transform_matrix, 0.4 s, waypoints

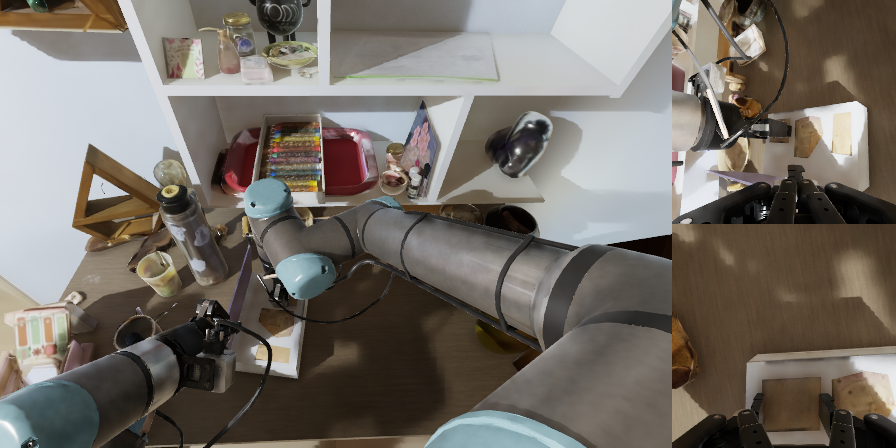R 441 73 79, 0 0 -100, -99 17 0, 55. L 306 148 208, 61 -26 -75, -76 8 -64, 0. Camera 77 -8 742, 65 -5 -76, -5 -100 2
right matrix: -0.168 -0.986 0.003 0.441 -0.986 0.168 -0.001 0.073 0.000 -0.003 -1.000 0.079; gripper: 0.055
left matrix: -0.224 -0.764 0.605 0.306 -0.962 0.076 -0.261 0.148 0.153 -0.641 -0.752 0.208; gripper: 0.000

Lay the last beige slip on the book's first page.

right matrix: -0.168 -0.986 0.002 0.441 -0.986 0.168 -0.002 0.073 0.001 -0.003 -1.000 0.085; gripper: 0.088
left matrix: -0.224 -0.764 0.605 0.307 -0.963 0.076 -0.260 0.149 0.153 -0.640 -0.753 0.207
